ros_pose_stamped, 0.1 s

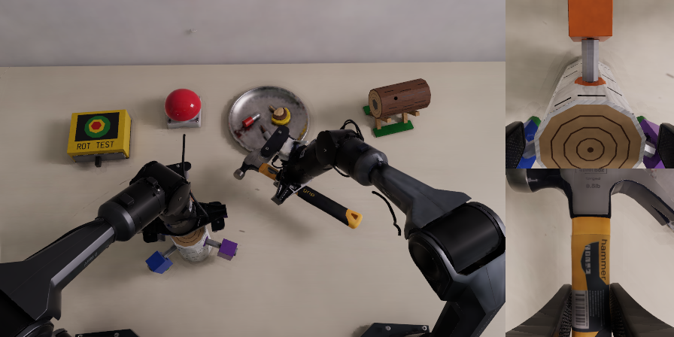R 353 -66 75, 15 35 -93, 83 -56 -8, 25. L 230 127 117, 1 -2 -100, 16 -99 2, 95. Camera 1 1 876, 43 0 -90, -2 -100 0
right_pose: {position: {x: 0.3527, y: -0.0663, z: 0.0746}, orientation: {x: -0.870, y: -0.453, z: -0.148, w: 0.123}}
right_gripper: {position: 0.0251}
left_pose: {position: {x: 0.2297, y: 0.1268, z: 0.1172}, orientation: {x: 0.997, y: 0.079, z: 0.004, w: 0.010}}
left_gripper: {position: 0.0952}

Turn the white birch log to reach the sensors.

right_pose: {position: {x: 0.3543, y: -0.0667, z: 0.0725}, orientation: {x: -0.874, y: -0.446, z: -0.150, w: 0.122}}
right_gripper: {position: 0.0071}
left_pose: {position: {x: 0.2286, y: 0.1274, z: 0.1155}, orientation: {x: 0.997, y: 0.075, z: 0.000, w: 0.004}}
left_gripper: {position: 0.0557}
